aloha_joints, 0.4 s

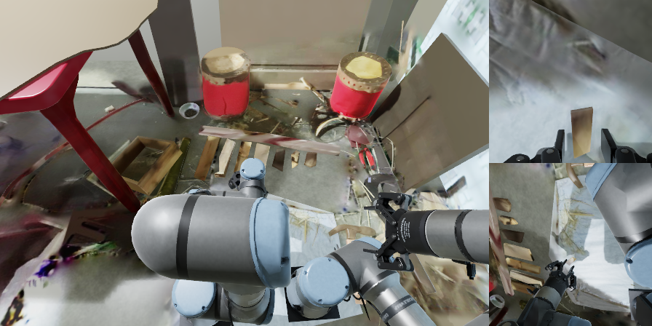R joints -70 -14 -115 -114 98 121, 75 -243 434, 37 29 -88, -92 21 -32, 88. L joints -98 -94 -145 -31 90 -46, 307 -12 36, -1 -1 -100, 60 -80 0, 37. Camera -101 29 1006, 55 -2 -84, -7 -100 -2
[-1.715, -1.643, -2.530, -0.544, 1.564, -0.794, 0.43, -1.217, -0.247, -2.009, -1.983, 1.719, 2.107, 1.00]

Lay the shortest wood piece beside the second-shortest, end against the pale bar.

[-1.717, -1.705, -2.546, -0.468, 1.566, -0.795, 0.43, -1.217, -0.247, -2.009, -1.983, 1.719, 2.107, 1.00]
